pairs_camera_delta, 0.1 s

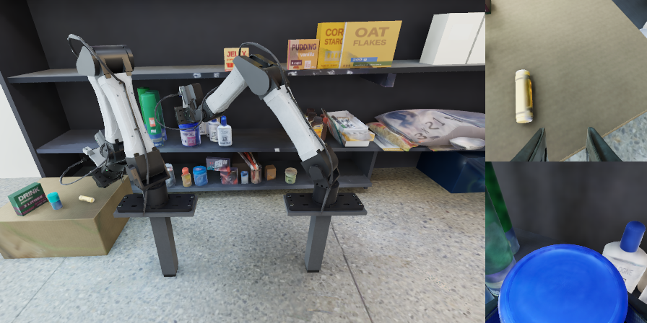R -234 -195 1027, -42 -16 89, 90 -21 38, 58. L -497 72 882, -64 45 62, 44 -44 78, 28. Camera 439, 0 -89 -46

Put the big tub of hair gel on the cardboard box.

R: position x=+6 y=-7 z=-17 rotation rx=+0.4 ry=-0.7 rz=+0.1 grip=-7 | L: position x=+30 y=-21 z=+14 rotation rx=+0.4 ry=+6.9 rz=+3.3 grip=+4
